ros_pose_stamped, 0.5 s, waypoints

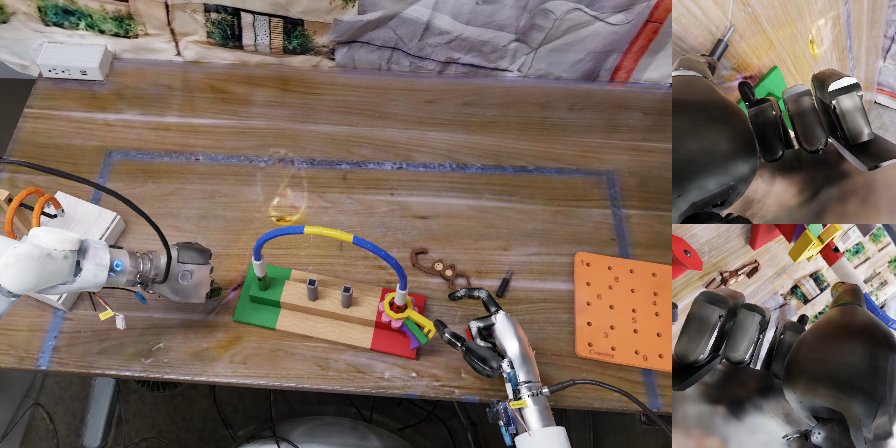R 427 -177 126, 46 87 -19, -88 46 -5, 39, tips -3 -137 245, -3 -188 245, 9 -146 145, 33 -145 138, 48 -147 128. L 472 251 65, 49 11 -87, 21 -98 -1, 28, tips -37 150 231, -36 186 231, -13 155 133, 7 158 128, 24 168 121. Camera -8 -32 1105, 51 4 -86, 8 -100 0
right_pose: {position: {x: 0.4266, y: -0.1770, z: 0.1261}, orientation: {x: -0.412, y: 0.651, z: 0.314, w: 0.555}}
right_gripper: {position: 0.0388}
right_thumb: {thumb_x: -0.0033, thumb_y: -0.1371, thumb_z: 0.2448}
right_index: {index_x: -0.0026, index_y: -0.1875, index_z: 0.2454}
right_middle: {middle_x: 0.0090, middle_y: -0.1457, middle_z: 0.1446}
right_ring: {ring_x: 0.0329, ring_y: -0.1454, ring_z: 0.1377}
right_little: {little_x: 0.0482, little_y: -0.1473, little_z: 0.1282}
left_pose: {position: {x: 0.4724, y: 0.2511, z: 0.0652}, orientation: {x: -0.961, y: -0.099, z: -0.258, w: 0.029}}
left_gripper: {position: 0.0280}
left_thumb: {thumb_x: -0.0367, thumb_y: 0.1501, thumb_z: 0.2314}
left_index: {index_x: -0.0359, index_y: 0.1865, index_z: 0.2309}
left_middle: {middle_x: -0.0130, middle_y: 0.1552, middle_z: 0.1332}
left_ring: {ring_x: 0.0072, ring_y: 0.1584, ring_z: 0.1282}
left_little: {little_x: 0.0237, little_y: 0.1683, little_z: 0.1208}

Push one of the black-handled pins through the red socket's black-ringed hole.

right_pose: {position: {x: 0.4327, y: -0.1854, z: 0.1272}, orientation: {x: -0.448, y: 0.648, z: 0.292, w: 0.543}}
right_gripper: {position: 0.0421}
right_thumb: {thumb_x: -0.0032, thumb_y: -0.1373, thumb_z: 0.2448}
right_index: {index_x: -0.0025, index_y: -0.1873, index_z: 0.2454}
left_pose: {position: {x: 0.4703, y: 0.2448, z: 0.0511}, orientation: {x: -0.961, y: -0.100, z: -0.256, w: 0.029}}
left_gripper: {position: 0.0307}
left_thumb: {thumb_x: -0.0367, thumb_y: 0.1502, thumb_z: 0.2314}
left_index: {index_x: -0.0358, index_y: 0.1861, index_z: 0.2307}
left_middle: {middle_x: -0.0129, middle_y: 0.1552, middle_z: 0.1333}
left_little: {little_x: 0.0237, little_y: 0.1684, little_z: 0.1208}
